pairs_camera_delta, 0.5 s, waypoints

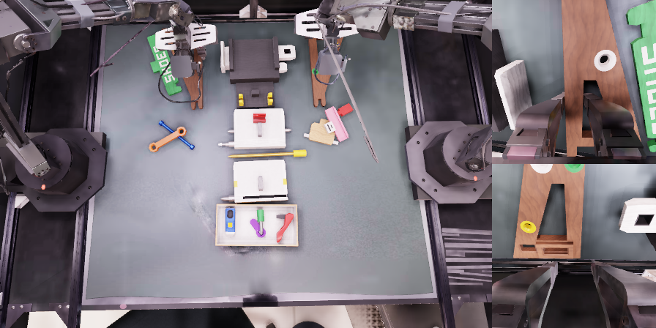R 183 -337 814, -1 -17 98, -100 3 0, 34. L -129 -290 866, 14 16 98, -99 6 13, 20. Camera 802, 0 -21 -98

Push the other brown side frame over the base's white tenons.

R: grip=-1 | L: position x=+17 y=-26 z=-100 rotation rx=-17.9 ry=+13.5 rz=-18.4 grip=-20
